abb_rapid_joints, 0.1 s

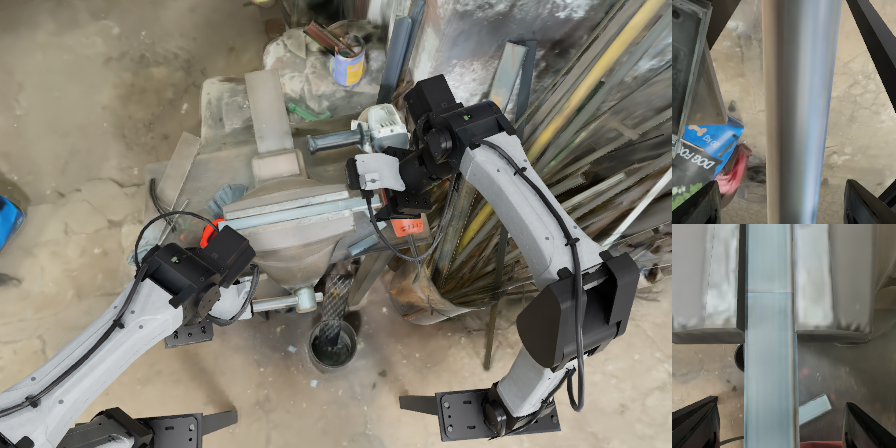R joints 17 110 100 -72 -32 -78, 345 -107 168, -5 54 -84, 99 12 2, 59. L joints -39 86 63 -76 -16 42, 194 213 109, 6 31 -95, -99 -12 -10, 59. Camera 55 5 885, 33 -6 -94, -8 -100 4
T_ROB_R: MoveAbsJ [17.5,110.0,99.8,-72.4,-32.1,-77.5], vmax, fine, tool0;
T_ROB_R: g_MoveTo 58.8;
T_ROB_L: MoveAbsJ [-39.0,85.6,63.0,-76.4,-16.3,42.0], vmax, fine, tool0;
T_ROB_L: g_MoveTo 59.4;

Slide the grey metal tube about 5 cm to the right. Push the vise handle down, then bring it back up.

T_ROB_R: MoveAbsJ [17.9,110.5,99.9,-73.3,-34.1,-77.3], vmax, fine, tool0;
T_ROB_R: g_MoveTo 58.9;
T_ROB_L: MoveAbsJ [-39.2,86.1,62.9,-78.3,-16.9,42.1], vmax, fine, tool0;
T_ROB_L: g_MoveTo 58.8;
